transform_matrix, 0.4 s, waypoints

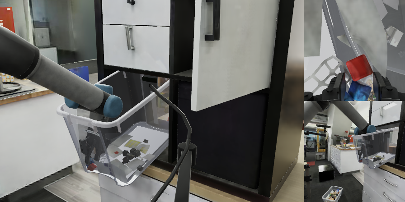R 631 105 2, -25 3 -97, -95 19 25, 31. Camera -113 -741 570, 77 57 -28, 59 -80 0
matrix: -0.192 -0.950 -0.248 0.631 -0.981 0.189 0.034 0.105 0.015 0.250 -0.968 0.002; gripper: 0.031

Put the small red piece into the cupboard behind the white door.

matrix: -0.202 -0.946 -0.255 0.653 -0.978 0.208 0.002 0.094 0.051 0.249 -0.967 0.004
